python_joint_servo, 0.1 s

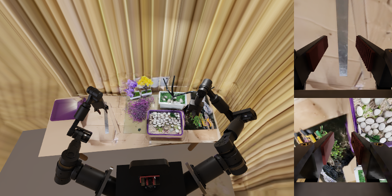R joints -60 40 94 -113 79 125 -105, 413 -362 188, -1 -1 -100, 35 94 -1, 33. L joints 35 73 -79 -72 -39 115 -45, 542 384 98, 0 0 -100, 13 -99 0, 54. Camera -118 3 1385, 52 -1 -85, -5 -100 -2
right.servo_j([-1.042, 0.698, 1.645, -1.978, 1.371, 2.176, -1.838])
right.gripper.move(0.033)
left.servo_j([0.611, 1.279, -1.372, -1.254, -0.677, 2.000, -0.785])
left.gripper.move(0.054)

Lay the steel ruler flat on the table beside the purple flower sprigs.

right.servo_j([-1.042, 0.698, 1.646, -1.979, 1.372, 2.176, -1.838])
right.gripper.move(0.034)
left.servo_j([0.620, 1.283, -1.369, -1.251, -0.672, 1.988, -0.784])
left.gripper.move(0.056)
